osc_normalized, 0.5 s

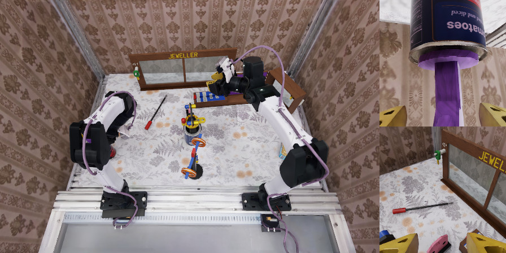R 399 -74 329, 50 80 -34, 85 -53 0, 36. L 242 405 158, -24 73 -64, -95 -31 1, 54. Camera -172 -22 947, 50 4 -86, 2 -100 -4

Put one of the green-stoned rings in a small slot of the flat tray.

[0.000, 0.000, 0.000, 0.000, 0.000, 0.000, 0.20, -0.001, 0.009, 0.002, 0.009, -0.005, 0.001, -0.15]
